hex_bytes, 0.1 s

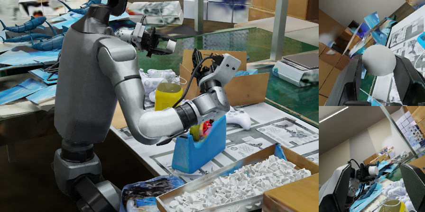R 120 357 1156, -8 -45 89, 77 54 34, 59. L 35 380 1340, 86 3 -51, -34 78 -52, 34. Camera 642, 0 40 92, 100 0 0

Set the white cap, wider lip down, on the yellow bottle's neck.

7F680182383280F81846F8227F181981C828827FFF
